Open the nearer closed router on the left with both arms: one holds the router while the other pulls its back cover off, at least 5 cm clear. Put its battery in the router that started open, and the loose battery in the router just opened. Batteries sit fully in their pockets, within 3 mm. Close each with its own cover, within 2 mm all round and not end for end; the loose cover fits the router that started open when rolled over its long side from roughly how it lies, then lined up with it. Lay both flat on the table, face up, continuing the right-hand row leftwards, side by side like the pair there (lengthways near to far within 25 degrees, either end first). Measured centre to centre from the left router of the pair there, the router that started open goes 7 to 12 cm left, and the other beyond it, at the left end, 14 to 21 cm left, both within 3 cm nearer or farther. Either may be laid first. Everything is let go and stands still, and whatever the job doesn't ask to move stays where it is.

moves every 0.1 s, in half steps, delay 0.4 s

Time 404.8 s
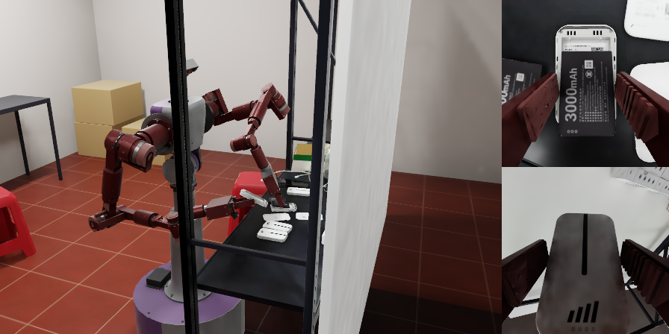C520 R503664616597476500506522597063e358706668 L532697677541591503506500400048e523595757

hold
hold
hold
L500500500500500500514
L500500500500500500507
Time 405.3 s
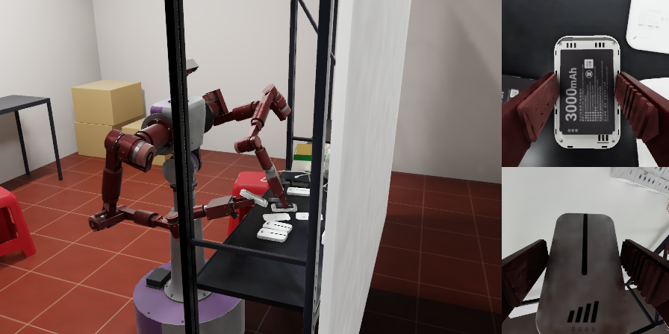C520 R503664616597476500506522597063e358706668 L536699677541591502506500400048e524597758

L500500500
hold
hold
hold
hold
L500482500
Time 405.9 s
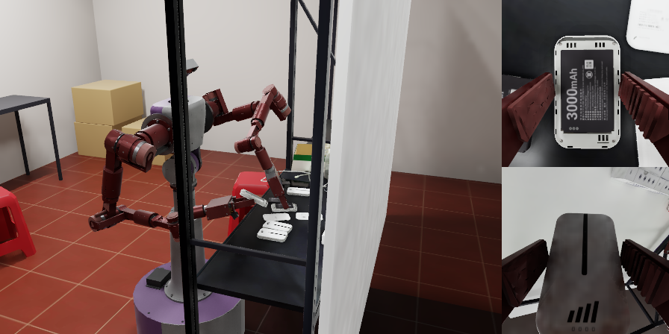C520 R503664616597476500506522597063e358706668 L536699677541591502506500400055e524596758

L502464499
L502454499500500500506
L500450500500500500506
L500472500e505496509
L500494500e506508504
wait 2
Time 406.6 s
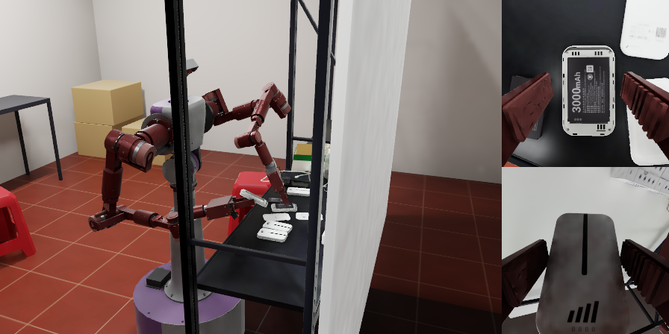C520 R503664616597476500506522597063e358706668 L536691678541591503506501400061e524594759

hold
L495500498500504500500e496488499
L480502497497512499500e482460498
L465506502499520498500e463428496
L461510520502522499500e441404496
L465516540503520501500e425390499
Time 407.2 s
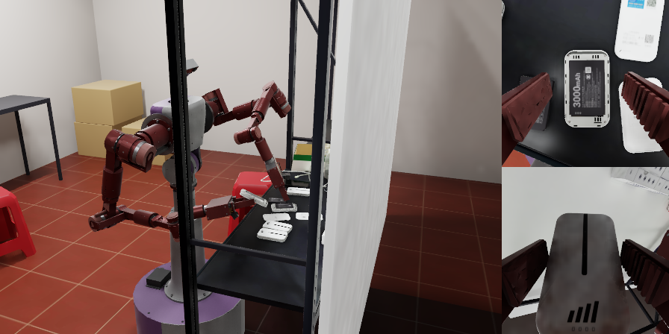C520 R503664616597476500506522597063e358706668 L536689677540591502505500400061e522590760

L484514561502514499500e411390502
L498510573502508499500e408402505
L512502574500502500500e413420506
L518496562497496499500e428440507
L515494537e455466504
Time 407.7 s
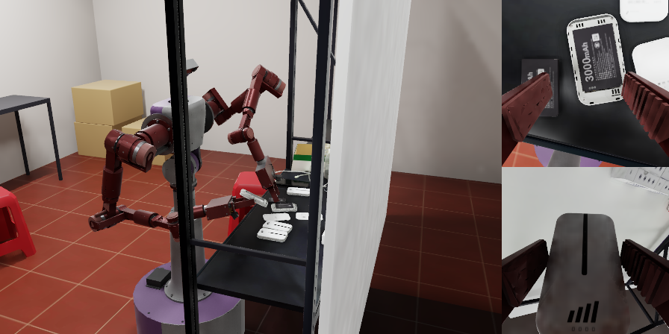C520 R503664616597476500506522597063e358706668 L526694687539592495486501401061e507568760

L505498515e483488500
hold
hold
hold
hold
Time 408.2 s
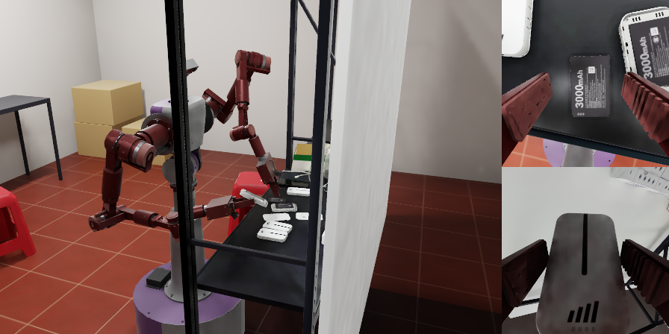C520 R503664616597476500506522597063e358706668 L529694698540592495487500401061e493556760

L501516497e497508486
L505548490e495528462
L504554488e496532459
L501528496e499518479
L500506500
L500500500
hold
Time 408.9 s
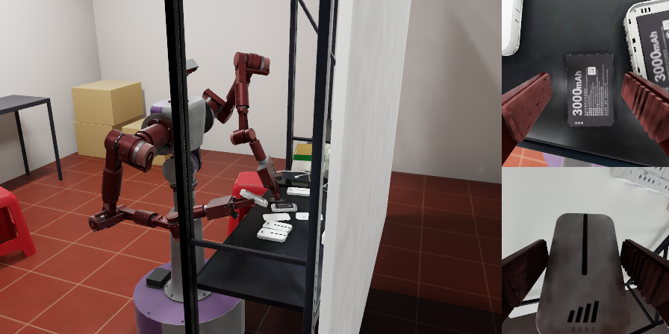C520 R503664616597476500506522597063e358706668 L530701697540592495487500401061e492558757

hold
L500500500500500500494
L500500500500500500494
L500500500500500500489
L500500500500500500489
L500500500500500500489
L500500500500500500489
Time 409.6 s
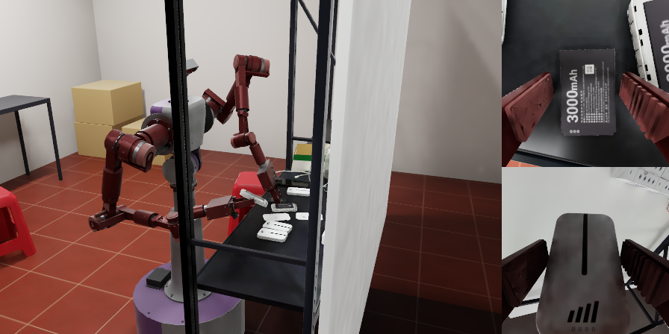C520 R503664616597476500506522597063e358706668 L530702697540592495487500401053e492559755

L500500500500500500489
L500500500500500500494
L500500500500500500494
L500494500500500500494
L500488500500500500504
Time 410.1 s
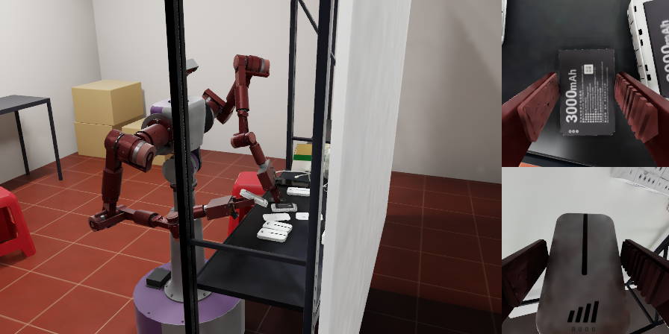C520 R503664616597476500506522597063e358706668 L530702697540592495487500401048e492559755

L500476500e536498530
L500466500e548498540
L499468498
L499470498
L500482500e519500519
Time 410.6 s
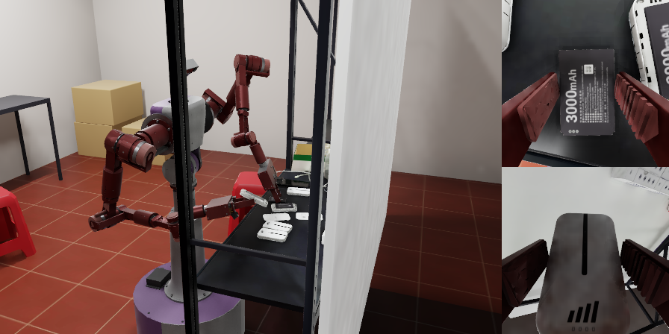C520 R503664616597476500506522597063e358706668 L530698697540592496487501401048e494559758

L500496500e519506510
hold
hold
hold
L502496493500498500500e499502498
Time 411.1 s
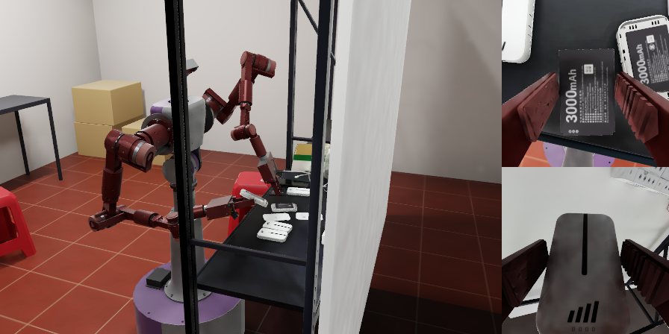C520 R503664616597476500506522597063e358706668 L530693697540592495487501401048e500558763

L503486478498496501500e505506496
L503472456496492501500e514514497
L503460442494488502500e520522495
L497450433494484506500e525526493
L492442431494480513500e529532492
L487436434494478519500e531536493
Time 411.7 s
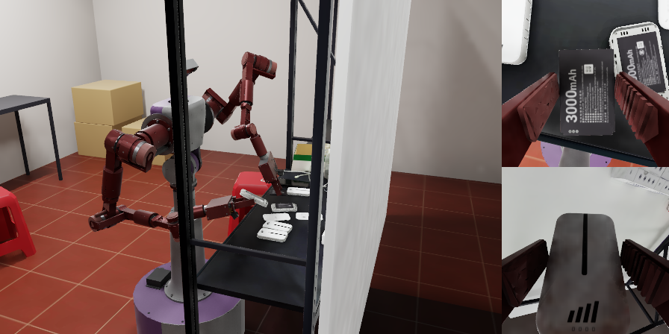C520 R503664616597476500506522597063e358706668 L531690692540592496491499400048e502560763

L482432443496478525500e531540493
L477428453497478529500e531542493
L473430465498480535500e531542493
L473434478498484537500e528540496
L474438486498486537500e526540495
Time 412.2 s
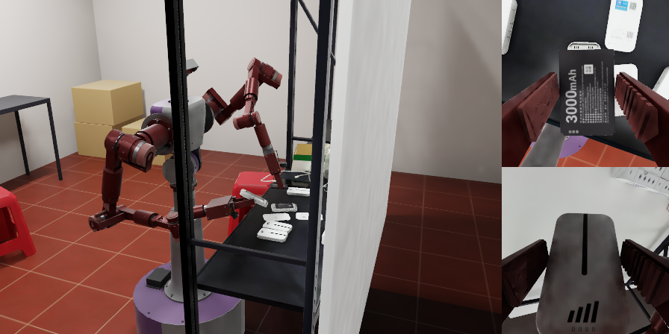C520 R503664616597476500506522597063e358706668 L529673674528596497510494401048e509568762

L478446493498488537500e522536496
L483456500498492530500e516530496
L488466502500496523500e512524498
L494480500500498513500e505514496
L497494499e502504499
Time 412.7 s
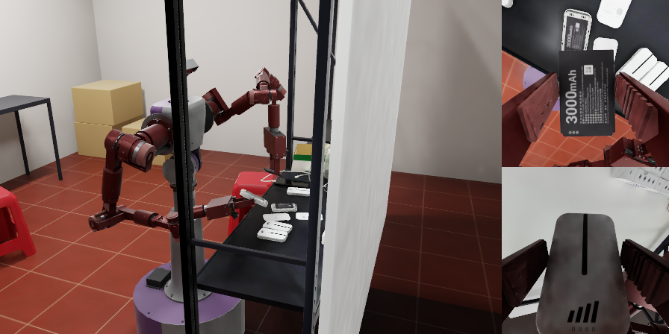C520 R503664616597476500506522597063e358706668 L523655669496600498527499404048e516578760

hold
hold
hold
hold
R516506526504496501490e506498511
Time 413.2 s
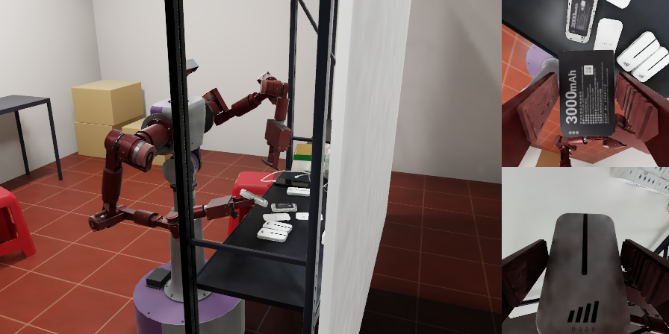C520 R503664616597476500506522597063e359706669 L521650669485599497529502404048e518582759

R554516598515482501490e525498529
R589516678525468499490e545496548
R597498729527460499490e554494555
R577476727523460498490e550492550
R544474654514474497490e533494533
R516486562506490498490e513496512
R503498509
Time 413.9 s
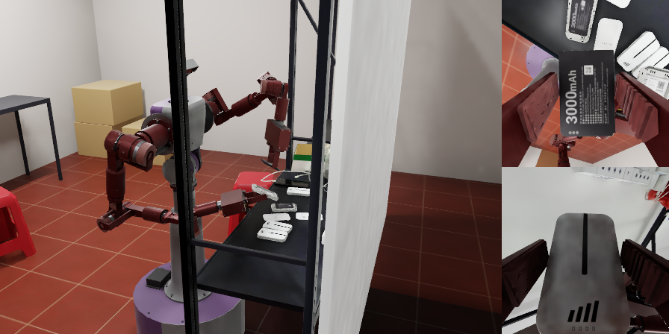C520 R518667649596476516485506599063e364706675 L521650669485599497529502404048e518582759

hold
hold
hold
L508516504e508508506
L519548510e521520512
